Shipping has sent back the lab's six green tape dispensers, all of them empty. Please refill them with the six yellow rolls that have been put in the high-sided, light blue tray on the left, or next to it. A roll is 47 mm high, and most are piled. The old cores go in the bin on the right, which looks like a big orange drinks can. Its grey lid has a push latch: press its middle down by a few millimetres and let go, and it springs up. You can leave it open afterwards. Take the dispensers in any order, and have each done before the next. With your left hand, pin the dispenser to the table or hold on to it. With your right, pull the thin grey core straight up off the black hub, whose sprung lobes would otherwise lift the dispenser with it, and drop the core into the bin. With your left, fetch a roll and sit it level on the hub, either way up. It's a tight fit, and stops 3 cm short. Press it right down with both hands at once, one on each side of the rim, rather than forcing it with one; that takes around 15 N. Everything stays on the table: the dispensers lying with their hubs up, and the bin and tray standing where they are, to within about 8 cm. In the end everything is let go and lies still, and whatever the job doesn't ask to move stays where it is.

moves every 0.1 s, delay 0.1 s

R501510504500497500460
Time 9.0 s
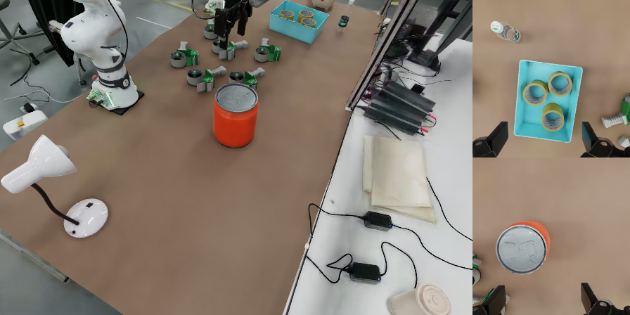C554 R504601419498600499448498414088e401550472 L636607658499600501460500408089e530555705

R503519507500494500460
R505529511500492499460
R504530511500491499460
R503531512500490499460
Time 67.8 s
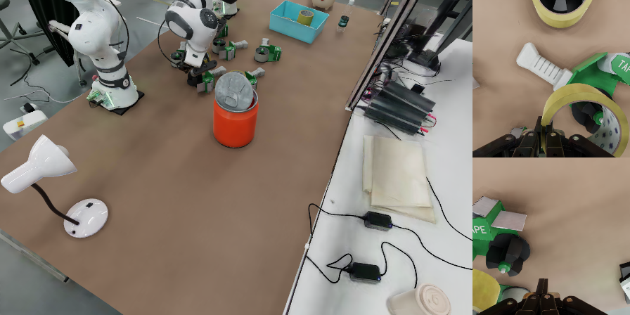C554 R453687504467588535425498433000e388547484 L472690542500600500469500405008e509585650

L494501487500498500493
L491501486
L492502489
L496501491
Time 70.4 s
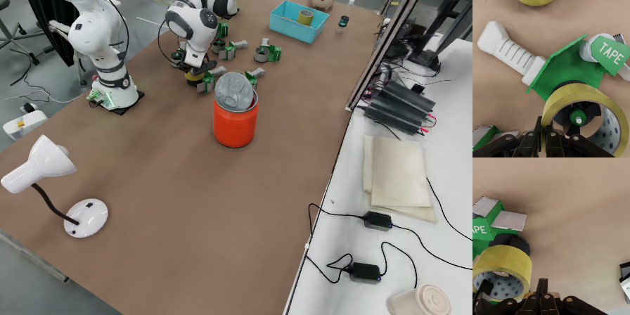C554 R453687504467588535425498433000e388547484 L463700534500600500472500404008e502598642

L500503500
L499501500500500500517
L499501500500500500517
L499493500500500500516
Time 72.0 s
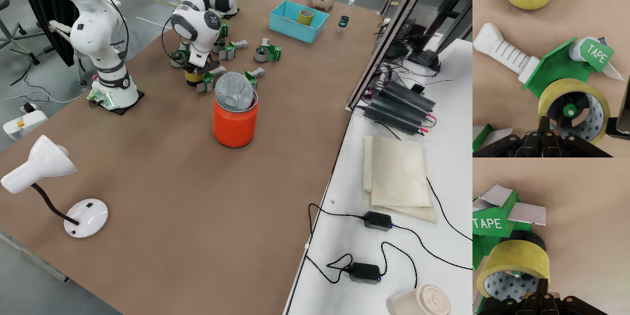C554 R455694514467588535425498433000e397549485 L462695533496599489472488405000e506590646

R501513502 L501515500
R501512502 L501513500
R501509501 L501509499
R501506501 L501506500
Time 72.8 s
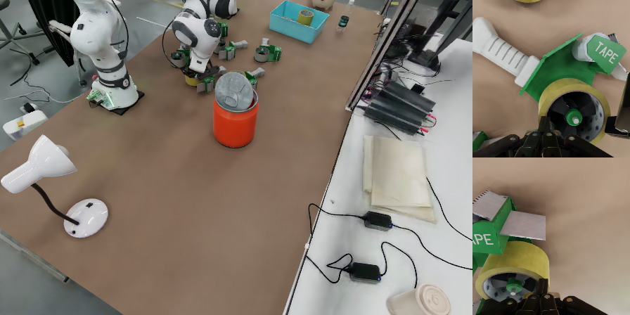C554 R455701514467588535425498433000e403550486 L462702533496599488472488405001e506593645

R499504502 L501506501
R498504501 L501506501
R498504501 L501505502
R499503501 L501504502
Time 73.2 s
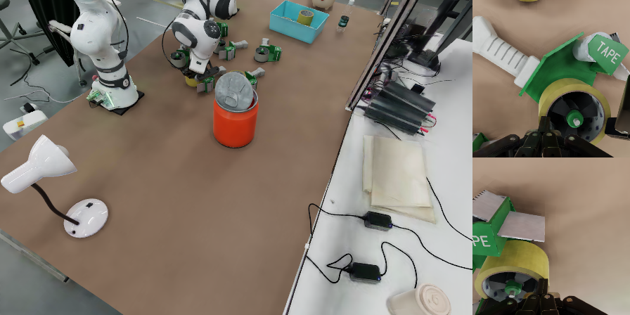C554 R455702514467588535425498433000e403550486 L462703533496599488472488405001e506593645

R499502501 L501504502
R499502501 L501504502
R499502501 L501504502
R499502501 L501504502
R499502501 L501504502
L501504502
L501504502
L501504502
L501504502
L501504502
L501504502
L501504502
R500492501 L501495502
R500483502 L500486503
R502479511498501499540 L495482512500501501500
R505482518495502498540 L490482520499502502500
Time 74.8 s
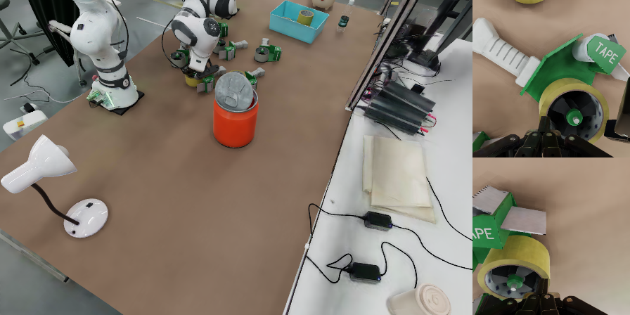C554 R455699515467588535425498434001e401550486 L462700533497599488472488405001e506591646

R504492525494503497540 L487492527498503503500
R505496525494504496540 L487497528497502504500
R503498524494504496540 L486499530497502504500
R501498526493504496540 L486498530497503503500
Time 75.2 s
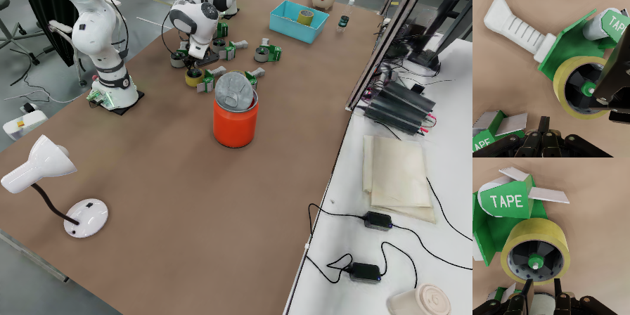C554 R457696525473592529422497437033e395548489 L457697544492599485469483406001e508582651

R498498526492505495540 L486497530498503503500
R496498525492505495540 L486498529498503503500
R492498524493505495533 L487498528497502503500
R490499524493505495525 L487498528497502503500
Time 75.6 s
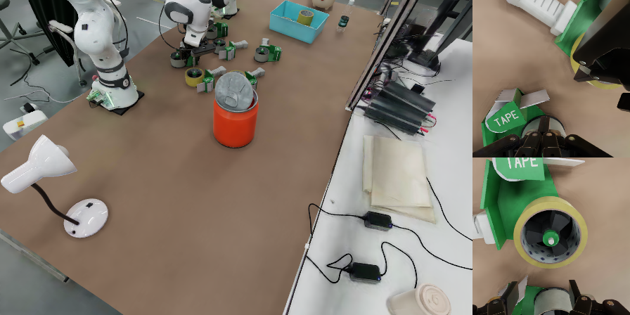C554 R455696537480596521418495443067e391548491 L450697556487598482466479409001e508575657

R486499523493505494516 L487498528497503503500
R483499522493505494508 L488498526498503503500
R482498520493505495500 L488499524497502503500
R482499518493505495500 L488498523497502503500
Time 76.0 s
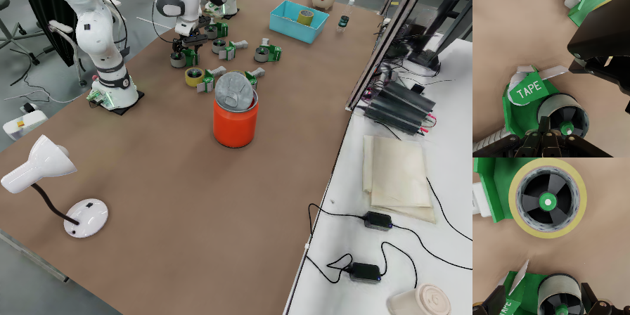C554 R449696547489599512414496450088e386548494 L444697567482596479463474411001e508569662

R483499516494504495500 L488498522497502502500
R483500513495503496500 L491499518498502502500
R491499506497502498500 L495499509
R494498506498502498500 L496499507
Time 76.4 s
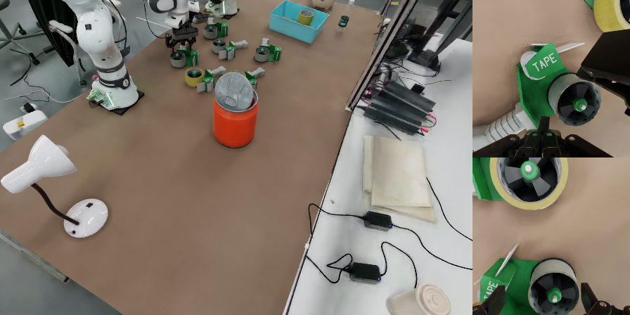C554 R441696553495600505411497454088e381548495 L440697575478595476461469413001e507566666

R493499507498502498500 L495498507499501501500
R491499508498502497500 L493498509
R493499506498502498500 L496499507498501501500
R496499503 L497499504
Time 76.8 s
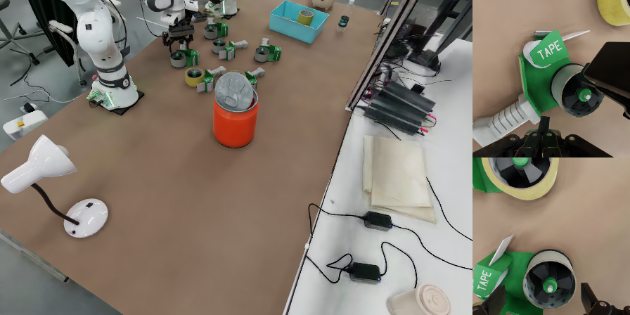C554 R438696557497600503410499456088e380548496 L437697578476594476461468414001e506565667

R496498504498501499500 L497499504
R497498504 L498499503
R497499504499501498500 L498498503499501500500
R497499504499502498500 L498499504
